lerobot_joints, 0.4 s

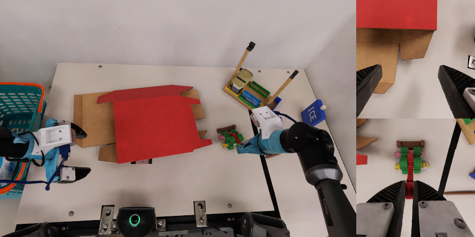R joints -15 65 -42 12 55 -33, 236 -302 99, 32 8 -95, 24 -97 0, 12. L joints 15 75 -39 -42 66 117, 221 200 89, 16 -59 -79, -98 -19 -5, 92. Camera 2 -1 711, 47 -12 -88, -5 -99 10
{"right_j1.pos": -15.2, "right_j2.pos": 64.9, "right_j3.pos": -42.0, "right_j4.pos": 11.6, "right_j5.pos": 55.0, "right_j6.pos": -32.6, "right_grip.pos": 13, "left_j1.pos": 15.5, "left_j2.pos": 75.5, "left_j3.pos": -38.6, "left_j4.pos": -41.7, "left_j5.pos": 65.7, "left_j6.pos": 116.8, "left_grip.pos": 99}

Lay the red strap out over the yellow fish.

{"right_j1.pos": -28.0, "right_j2.pos": 60.0, "right_j3.pos": -22.6, "right_j4.pos": 22.2, "right_j5.pos": 40.8, "right_j6.pos": -55.0, "right_grip.pos": 0, "left_j1.pos": 15.5, "left_j2.pos": 75.5, "left_j3.pos": -38.6, "left_j4.pos": -41.7, "left_j5.pos": 65.7, "left_j6.pos": 116.8, "left_grip.pos": 100}
